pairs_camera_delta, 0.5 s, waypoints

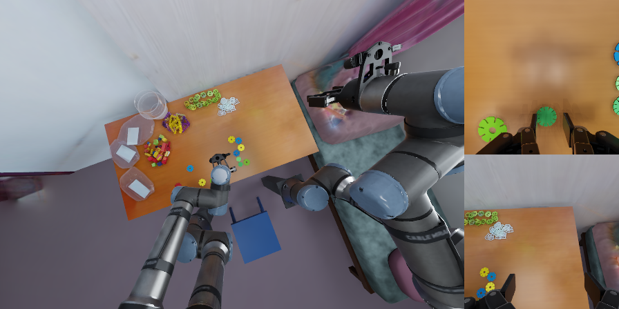R 290 -199 478, -16 -38 91, 95 -32 4, 88. L -42 107 859, 1 10 100, 94 -35 3, 36. Camera 890, -1 -10 -100

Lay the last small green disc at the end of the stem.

R: position x=+0 y=+0 z=+0 | L: position x=-5 y=+4 z=+1 rotation rx=+0.0 ry=-0.1 rz=+0.0 grip=-1
